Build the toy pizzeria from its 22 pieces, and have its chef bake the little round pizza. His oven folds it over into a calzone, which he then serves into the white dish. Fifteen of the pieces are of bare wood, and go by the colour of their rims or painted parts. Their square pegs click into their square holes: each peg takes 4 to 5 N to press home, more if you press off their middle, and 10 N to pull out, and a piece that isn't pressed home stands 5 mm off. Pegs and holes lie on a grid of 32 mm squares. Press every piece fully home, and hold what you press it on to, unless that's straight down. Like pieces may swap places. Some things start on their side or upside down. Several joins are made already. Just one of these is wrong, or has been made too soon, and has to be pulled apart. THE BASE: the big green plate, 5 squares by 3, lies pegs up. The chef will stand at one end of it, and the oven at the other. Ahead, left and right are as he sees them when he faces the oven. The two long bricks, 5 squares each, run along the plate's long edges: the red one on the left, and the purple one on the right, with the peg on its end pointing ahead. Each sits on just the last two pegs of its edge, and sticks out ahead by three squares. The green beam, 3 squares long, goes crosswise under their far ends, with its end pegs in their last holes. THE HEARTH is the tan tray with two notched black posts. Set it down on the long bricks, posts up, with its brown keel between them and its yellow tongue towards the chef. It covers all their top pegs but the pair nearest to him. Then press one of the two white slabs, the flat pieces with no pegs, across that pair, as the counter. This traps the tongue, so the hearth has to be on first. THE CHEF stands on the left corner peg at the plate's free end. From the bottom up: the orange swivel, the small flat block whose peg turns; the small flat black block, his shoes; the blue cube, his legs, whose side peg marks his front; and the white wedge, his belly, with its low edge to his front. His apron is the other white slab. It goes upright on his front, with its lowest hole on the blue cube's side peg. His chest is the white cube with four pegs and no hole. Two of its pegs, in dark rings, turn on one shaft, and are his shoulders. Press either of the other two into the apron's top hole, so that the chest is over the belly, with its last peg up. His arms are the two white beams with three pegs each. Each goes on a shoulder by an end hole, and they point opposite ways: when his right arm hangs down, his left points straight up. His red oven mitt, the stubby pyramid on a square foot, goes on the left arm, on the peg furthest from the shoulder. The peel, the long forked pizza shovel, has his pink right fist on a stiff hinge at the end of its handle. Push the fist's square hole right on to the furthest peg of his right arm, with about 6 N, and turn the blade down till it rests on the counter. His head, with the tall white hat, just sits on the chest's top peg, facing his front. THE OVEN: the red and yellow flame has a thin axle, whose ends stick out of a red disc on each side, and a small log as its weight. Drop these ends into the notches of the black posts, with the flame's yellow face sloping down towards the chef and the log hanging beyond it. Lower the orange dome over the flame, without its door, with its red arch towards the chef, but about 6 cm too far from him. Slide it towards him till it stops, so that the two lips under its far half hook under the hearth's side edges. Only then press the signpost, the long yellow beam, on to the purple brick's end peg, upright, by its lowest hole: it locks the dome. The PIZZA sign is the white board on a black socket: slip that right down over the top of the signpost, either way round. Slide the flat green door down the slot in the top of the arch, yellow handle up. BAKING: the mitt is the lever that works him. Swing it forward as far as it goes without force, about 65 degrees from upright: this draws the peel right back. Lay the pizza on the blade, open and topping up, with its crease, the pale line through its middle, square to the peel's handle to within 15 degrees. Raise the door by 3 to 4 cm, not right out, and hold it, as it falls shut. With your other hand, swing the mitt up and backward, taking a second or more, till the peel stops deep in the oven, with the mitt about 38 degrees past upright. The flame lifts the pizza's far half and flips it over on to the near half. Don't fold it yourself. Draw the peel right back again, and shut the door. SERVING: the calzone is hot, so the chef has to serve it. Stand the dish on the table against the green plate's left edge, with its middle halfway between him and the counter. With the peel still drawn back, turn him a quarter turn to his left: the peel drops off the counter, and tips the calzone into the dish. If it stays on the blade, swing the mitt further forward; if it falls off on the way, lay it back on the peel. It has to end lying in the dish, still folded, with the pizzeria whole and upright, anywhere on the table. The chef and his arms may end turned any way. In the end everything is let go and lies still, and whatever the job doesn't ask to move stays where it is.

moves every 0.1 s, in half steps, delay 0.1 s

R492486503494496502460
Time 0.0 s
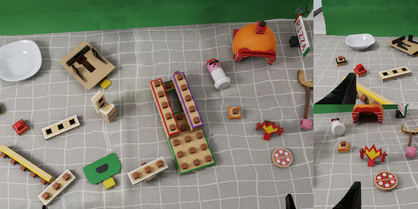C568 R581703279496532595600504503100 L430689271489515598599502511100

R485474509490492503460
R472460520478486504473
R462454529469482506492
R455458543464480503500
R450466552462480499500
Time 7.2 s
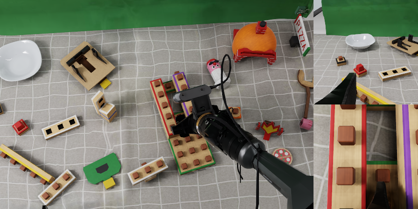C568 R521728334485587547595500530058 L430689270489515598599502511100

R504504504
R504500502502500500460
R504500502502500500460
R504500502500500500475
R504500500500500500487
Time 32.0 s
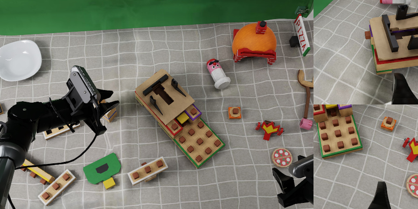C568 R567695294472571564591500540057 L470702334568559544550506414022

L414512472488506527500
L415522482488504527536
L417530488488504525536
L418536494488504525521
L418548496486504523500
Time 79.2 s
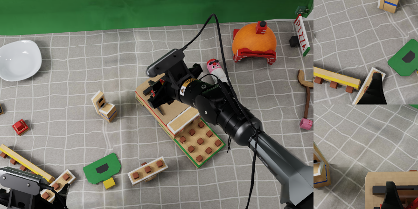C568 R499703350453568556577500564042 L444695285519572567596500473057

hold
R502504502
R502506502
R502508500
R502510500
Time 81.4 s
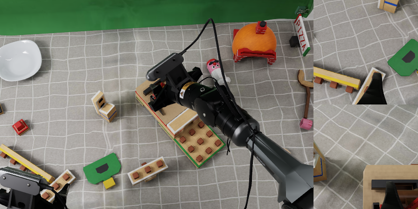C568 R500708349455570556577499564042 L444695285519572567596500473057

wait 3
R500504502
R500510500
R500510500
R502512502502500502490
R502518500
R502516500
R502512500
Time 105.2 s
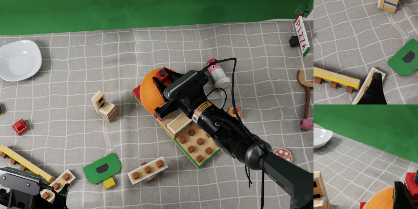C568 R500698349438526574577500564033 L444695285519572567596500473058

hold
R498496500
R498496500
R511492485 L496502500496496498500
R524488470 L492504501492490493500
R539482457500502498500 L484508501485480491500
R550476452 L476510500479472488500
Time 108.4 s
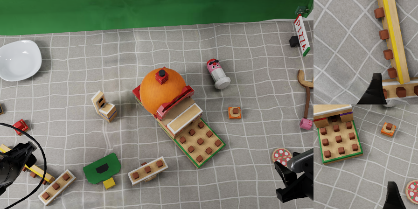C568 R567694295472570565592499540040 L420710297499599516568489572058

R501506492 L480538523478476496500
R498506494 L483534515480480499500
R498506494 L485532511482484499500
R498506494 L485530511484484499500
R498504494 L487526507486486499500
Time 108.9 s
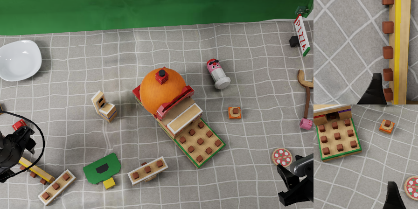C568 R567694295472570565592499540040 L418718303500600504557497582058

R498504494 L490522503490492501500
R498504494 L492520497492496501500
R498504494 L494518498494498502500
R498504494 L494518498
R498504494 L494520498
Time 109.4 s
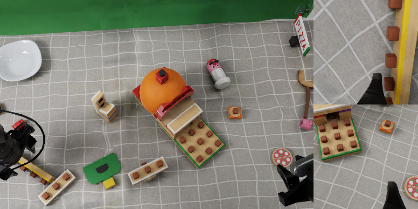C568 R567694294472570565591499540040 L417722303501600500554500584058

R498504496 L494520498496498502500
R500504496 L494516498
R500504498 L494510496
R500504498 L494508496
L494506496
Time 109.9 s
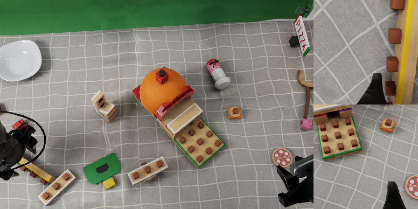C568 R567694294472571565591500540040 L417723303501600499553500585058

L494506496
L494506496
L494506496
L494506496
L496506496
L496504498
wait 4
L500514500
L498526500
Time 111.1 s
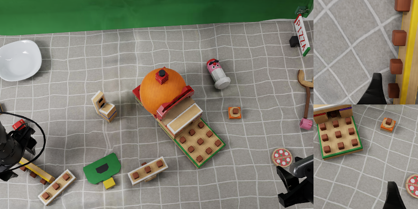C568 R567694294472571565592500540040 L416724303500600498553502585058

L498530500
L498528500
L500522500
L500520500
L500518500
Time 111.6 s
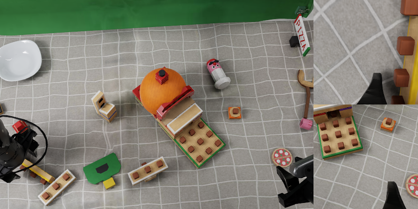C568 R567694294472571565592500540040 L416730303500600498553502585058

L500518500
L500516500
L500514500
L500510500
L500504500
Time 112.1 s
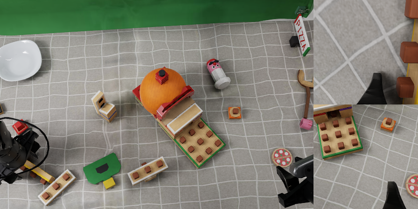C568 R567694294472571565592500540040 L416733303500600498553502585058

hold
hold
hold
L500502498500498500460
L500502498500498500460
L500500498500500500471
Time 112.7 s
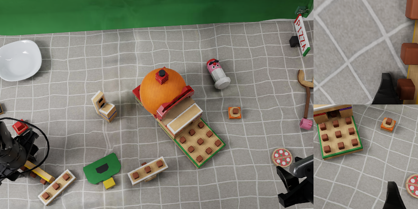C568 R567694294472571565592500540040 L416733303500600498552502585035

L500500500500500500487
L500500500500500500488
L500500500500500500488
L500492500
L500484500
L500468500
L500450502
L500456502
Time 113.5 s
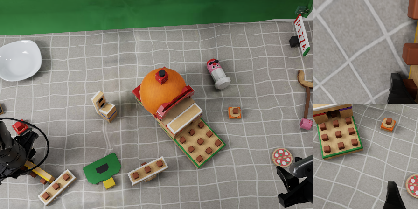C568 R567694294472571565592500540040 L416732303500600498552502585027

L500470500
L500482500
L500486500
L500486500
L500486500
L500486502
L500486500
L500486500
L500486500
L500486500
L500486500
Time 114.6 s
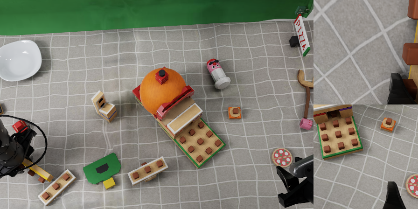C568 R567694294472571565592500540040 L416729303500600498552502585027

L500488502
L500492502
L500496502
hold
hold
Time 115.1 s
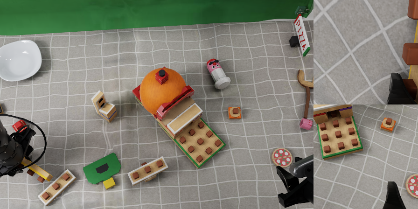C568 R567694294472571565592500540040 L416727303500600498552502585027

L502486500500492500490
L502476500500482500490
L504476500500468500490
L504480498500460500490
L506490496500454500490
L508498497500452500490
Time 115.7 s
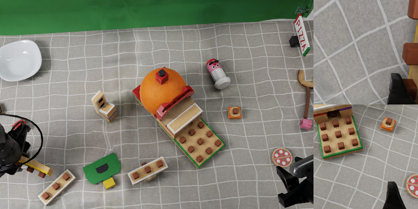C568 R567694294472571565592500540040 L416723303500600498533502594027

L508504499500450500490
L510508499500450498490
L510512497500450498490
L512514497500452498490
L514516497500452498490
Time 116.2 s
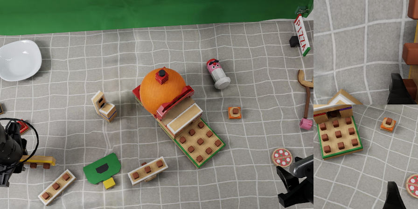C568 R567694294472571565592500540040 L417724302500600498498502600027

L514516499500450498490
L512516499502450498490
L512516499502450498490
L514518499500450498490
L514516501500450498490
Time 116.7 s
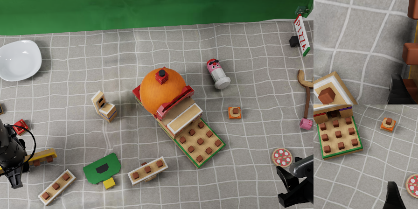C568 R567694294471571565592500540040 L418725302500600498463502593027

L514518499500452498490
L514520499500454498490
L512528499500468498490
L510532499500482498490
L510534499500492498490
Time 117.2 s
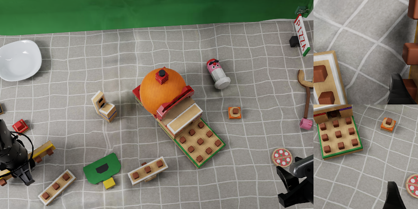C568 R567694294471571565592500540040 L418727302500600499440501580027

L510534499
L510528499
L508526499
L508526499
L508526499
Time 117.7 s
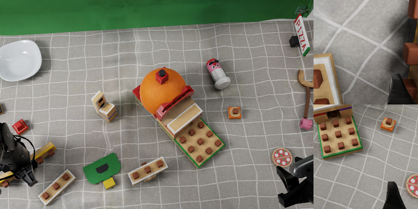C568 R567694294471571565592500540040 L418730302500600499439501579027

L508526499
L508522497
L508518497
L508514497
L508514499
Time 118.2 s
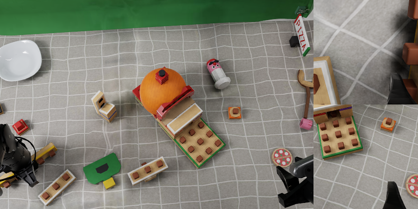C568 R567694294471571565592500540040 L418732302500600499439501579027

L508514497
L508514497
L508514499
L508514497
L508514497
L508514499
L508514499
L508514497
L508512499
L508516499
L508518499
L508518499
L508520497
L508518497
L508516497
L508516497
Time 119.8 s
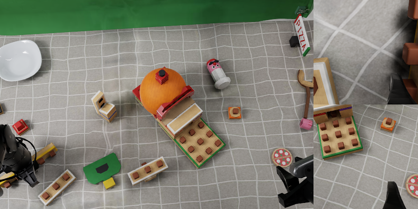C568 R567694294471571565592500540040 L418733302500600499439501579027

L508514497
L508514497
L508514497
L508514497
L510514497
L508514497
L508512497
L508512497
L508512497
L508512497
L508512497
L508512497
L508510497
L506508496
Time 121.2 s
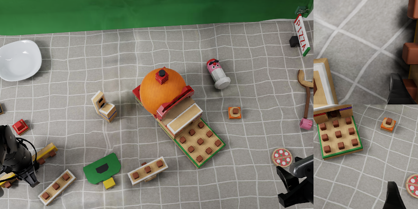C568 R567694294471571565592500540040 L418733302500600500439500579027

L506508496
L506508496
L506508496
L506508496
L506510496
L506508496
L506508496
L506508496
L506508496498498498520
L506508496498500498519
L504506498498500498512
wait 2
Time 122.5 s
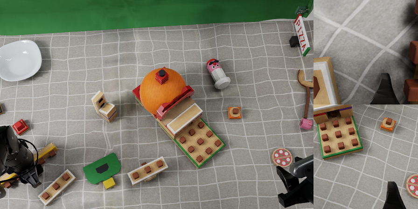C568 R567694294471571565592500540040 L420734302501600499439501579045

hold
L498480500
L498458500
L496434498
L494414496
L483408465505498486500
L473412434510498475500
L471434428517500465500
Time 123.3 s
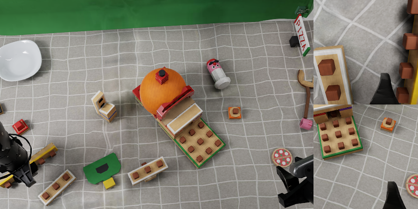C568 R567694294471571565592500540040 L419724299506600500438504578045

L477454436519504463500
L479470460527506464500
L478476478533506466500
L474486500534504474495
L473492512529502482495
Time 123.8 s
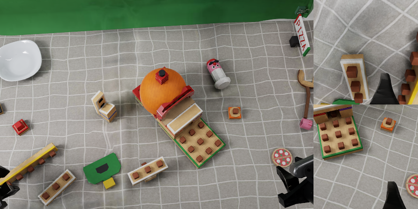C568 R567694294471571565592500540040 L412718290531594515439507579044

L475498516523500486500
L477502514517500489500
L481500511512500495500
L487500509510500499500
L491502509508500501500
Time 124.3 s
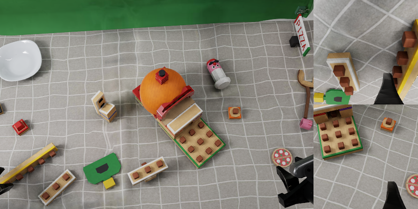C568 R567694294471571565592500540040 L409720293540588527439504579040

L495504510506500500500
L495506510
L497506510506500502500
L496502506506500502500
L498498504
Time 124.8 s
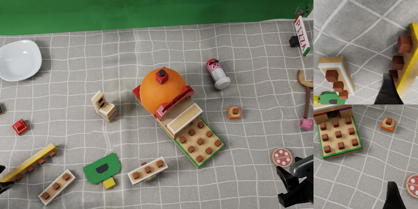C568 R567694294471571565592500540040 L409723294540587529438503578040

L496494504
L496492502
L496490502
L496490502
L496490502
L496490502
L496490502
L496490502
L496490502
L498492502
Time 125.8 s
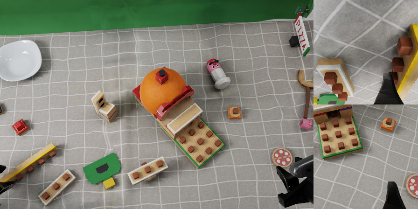C568 R567694294471571565592500540040 L409723294540587529438502579040

L498492502
L498492502
L503508508
L509522515504500502500
L509524515
L511528513
L511526511
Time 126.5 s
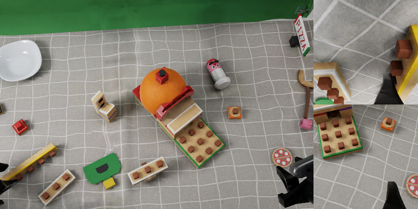C568 R567694294471571565592500540040 L410726296539587531438500579040

L511520509
L510518507
L508516505
L508518505
L510516507
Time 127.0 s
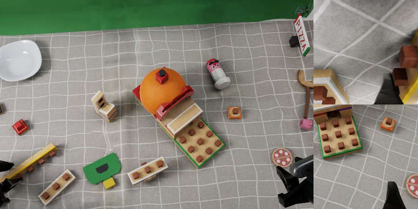C568 R567694294471571565592500540040 L411730297539587531438500579040

L508514507
L508514505
L506510502
L504506500
L504504500
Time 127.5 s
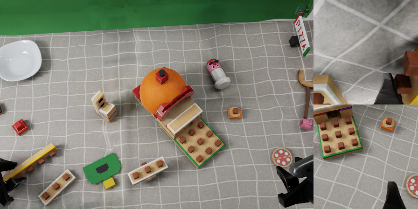C568 R567694294471571565592500540040 L412731298539587531438500578040

L502504500
L502504500
L502502498
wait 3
L504504498500502498500
L506506498
L506506498
L504504498
L500504500500500500473
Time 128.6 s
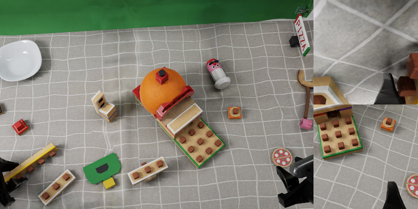C568 R567694294471571565592500540040 L413732298540586531439500579040

L500502500500500500473
L500502500500500500487
L500502500500500500487
L500502500500500500487
L500494500
L500486500
L500470500
L500454500
L500458500
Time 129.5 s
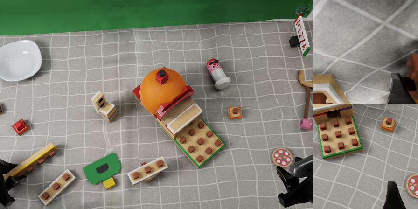C568 R567694294471571565592500540040 L413731298540586531438500579027

L500474498
L500486498
L500488500
L500490500
L500490500
L500488500
L500490500
L500490500
L500488500
L500490500
L500490500
L500488500
R489496515494494500492 L499484508504508504490
R478494530486490497492 L501478516509514509490
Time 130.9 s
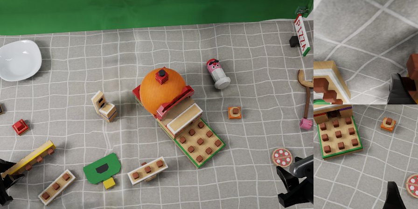C568 R567694294471571565591500541036 L413728298540586531438500579027

R464494552480486495500 L502472526513522513490
R457504563475484492500 L504468532517526515490
R455510565475484490500 L503468534517526517490
R451520563477486488500 L503468534517526517490
R447528560477486488500 L502466534519524517490
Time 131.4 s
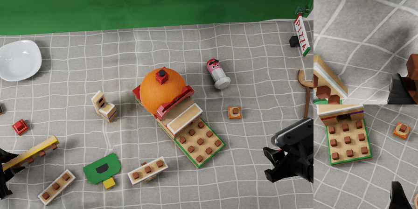C568 R558695306468581549587505550032 L415724304538586533451488586027

R447530560479486486500 L501466536519524519490
R463522541485490489500 L498472528515518515490
R461528535487492489500 L500472528515518515490
R455536539485490487500 L500468530517520517490
R446544546483488485500 L503464536519524519490
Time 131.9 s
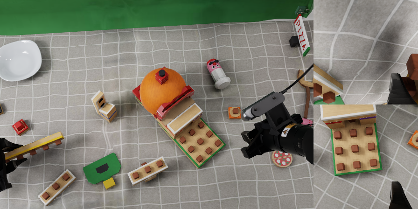C568 R548700316470588537583505555032 L416720309537586536464477591027

R461532533489492489500 L500470528515518517490
R462536529491494487500 L500468528515518517490
R454542531489492487500 L502466530517520517490
R443552534487490485500 L505460536521522520490
R460540523491492487500 L502466528517516515490
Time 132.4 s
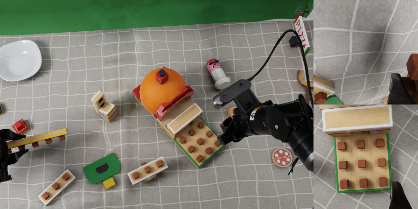C568 R539707322475593528580504559032 L418716313535585539477468592027

R460542519493494487500 L504464530517518517490
R456548523493494485500 L507458535521522520490
R454550523493494485500 L509456537521522520490
R467552518495494488500 L513450541524526522490
R479550514497496492500 L517442545528530524490
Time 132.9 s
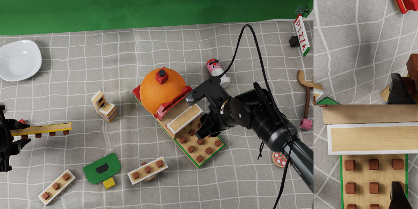C568 R529718327482596521578501563032 L421711319533584544495455589027

R489534511 L523436548530534528490
R493516510 L527432548532534528490
R493504510 L529428546532534528490
R495500510 L531428544534534529490
R495500510 L533424543534534529490
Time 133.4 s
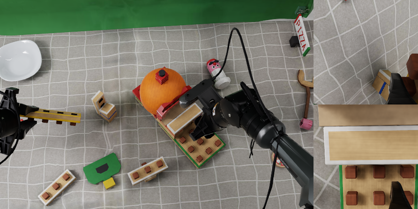C568 R528722327483597518578501563032 L428701328532580551523441577027

R495502508 L535424543534534529490
R495502508 L537420541534532529490
R495502508 L539418537536532529490
R497502508 L542418535536532529490
R497502508 L542420535536532527490
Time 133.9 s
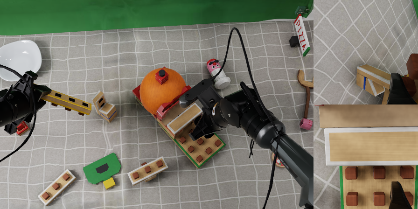C568 R528722327483597519577501563032 L436690334533574558547434558027

R498502506 L543428537536532527490
R498502506 L543436539534534527490
R498502506 L545450545532534524490
R498500504 L547464550530536524490
L548482554528536522490
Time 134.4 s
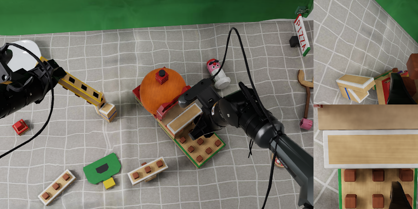C568 R528722328484597520577500564032 L447681342537567564571435527027

L550492558528536522490
L550500558529536520490
L550502558529538520490
L552504556529538520490
L554504556531536520490
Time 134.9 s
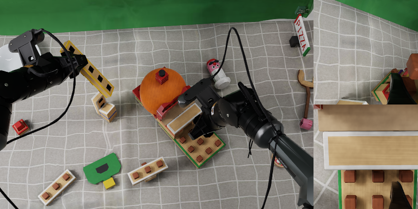C568 R528722328484597520577500564032 L457685353546563562583444495027

L558506552531536520490
L558508552533536520490
L559510548533536520490
L561512547533534518490
L561512545535534519490
